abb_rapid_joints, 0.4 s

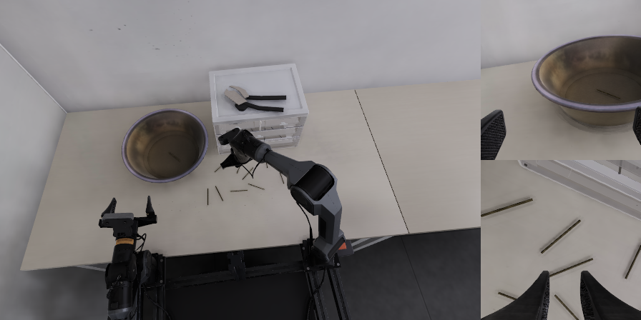R joints 47 109 -81 -9 56 20, 337 -58 106, 22 1 -98, 40 -91 8, 23. L joints -1 0 0 1 16 7, 182 307 191, 98 5 -20, 2 -99 -15, 99. Camera -115 -32 988, 46 -2 -89, -9 -100 -2
T_ROB_R: MoveAbsJ [47.4,109.3,-81.3,-9.0,55.8,19.5], vmax, fine, tool0;
T_ROB_R: g_MoveTo 23.3;
T_ROB_L: MoveAbsJ [-0.8,0.4,0.3,1.1,15.7,6.7], vmax, fine, tool0;
T_ROB_L: g_MoveTo 99.2;

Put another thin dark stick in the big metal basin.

T_ROB_R: MoveAbsJ [40.3,106.2,-71.6,-5.0,52.4,15.8], vmax, fine, tool0;
T_ROB_R: g_MoveTo 24.3;
